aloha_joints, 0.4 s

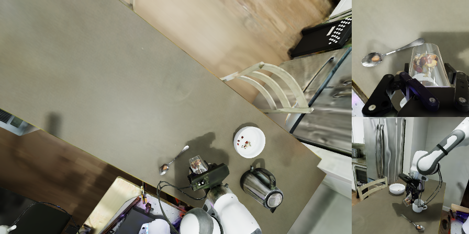R joints 0 -7 9 -150 22 148 117, 443 93 116, 8 19 -98, 82 -57 -4, 69. Camera 576 465 771, -1 -24 -97, 57 -80 19
[0.006, -0.127, 0.159, -2.620, 0.376, 2.585, 2.050, 0.78]

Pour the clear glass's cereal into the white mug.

[0.144, -0.225, -0.033, -2.760, 1.026, 2.698, 1.390, 0.32]
